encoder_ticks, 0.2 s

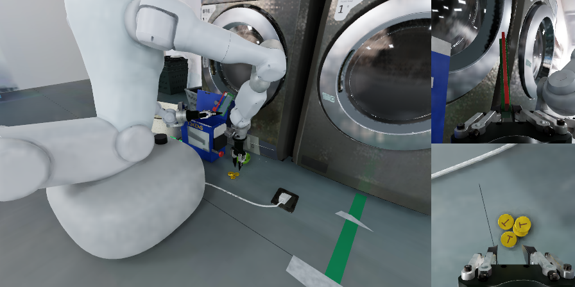R joints 9 54 -95 78 -30 12 -39, 399 -227 56, 0 0 -100, 27 96 0, 36. L joints 37 -54 42 -77 -55 -37 20, 455 -64 313, 53 -84 13, -84 -49 22, 13. Camera -395 -740 728, 67 56 -49, 64 -77 0
2153,2661,967,2933,1702,2182,1610,36,2474,1430,2522,1168,1418,1623,2271,13

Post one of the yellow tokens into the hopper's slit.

2153,2661,967,2933,1702,2182,1610,36,2478,1419,2518,1179,1389,1624,2287,0
